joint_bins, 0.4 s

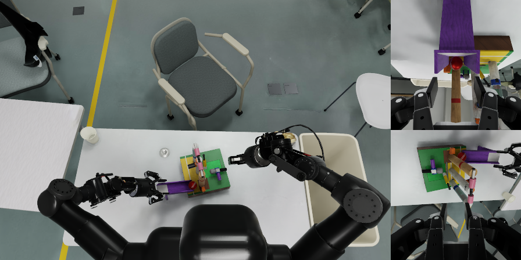R joints 130 -42 -34 99 -3 39 -24, 342 -96 395, 14 42 -89, -25 89 38, 30. L joints -82 54 39 -102 117 11 -15, 278 179 166, 20 -68 -71, 96 28 0, 56. Camera 28 29 1372, 41 3 -91, 6 -100 0

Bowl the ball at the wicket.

128 128 128 128 128 128 128 88 123 137 129 124 129 127 121 167
